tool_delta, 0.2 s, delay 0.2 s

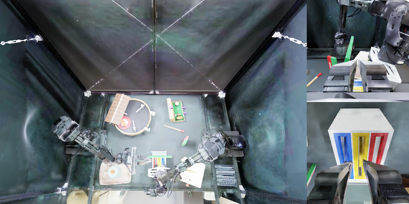R 39 1114 47, 1 95 31, -100 1 0, 16. L -27 987 76, 100 9 1, 1 1 -100, 0. Camera 1245, 0 91 42, 100 0 0

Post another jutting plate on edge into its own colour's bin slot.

R503467461500505512529 L497506500500499499500
